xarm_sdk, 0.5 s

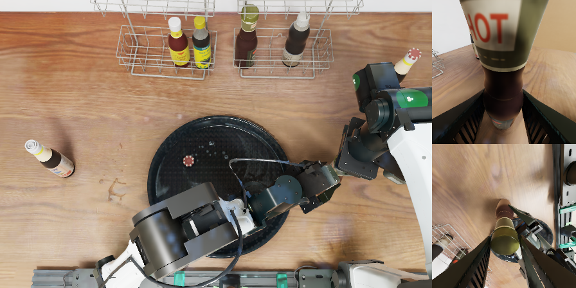R 237 -226 208, 0 0 -100, -94 34 0, 45. L 237 -223 95, 44 -86 -27, -89 -45 0, 53. Camera 28 30 896, 34 1 -94, 0 -100 0
right.set_servo_cartesian([237.1, -225.8, 207.5, 179.9, 0.2, -110.1])
right.set_gripper_position(420)
left.set_servo_cartesian([236.8, -223.3, 94.9, -179.4, -74.4, -63.6])
left.set_gripper_position(492)

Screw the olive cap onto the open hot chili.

right.set_servo_cartesian([237.7, -225.4, 219.0, 180.6, 0.7, -109.6])
right.set_gripper_position(419)
left.set_servo_cartesian([236.0, -223.8, 94.9, -179.6, -74.4, -63.8])
left.set_gripper_position(111)
